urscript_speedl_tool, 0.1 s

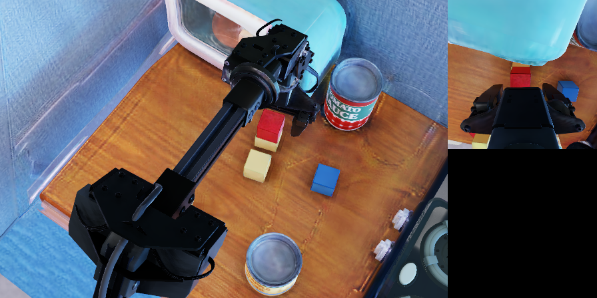R 62 701 359, 0 100 0, 95 0 -32, 51. Camera 781, 0 91 41, 100 0 0

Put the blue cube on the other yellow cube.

speedl(in_tool([-0.088, 0.185, 0.047, 0.01, 0.00, -0.20]), a=5)
rq_move(2)
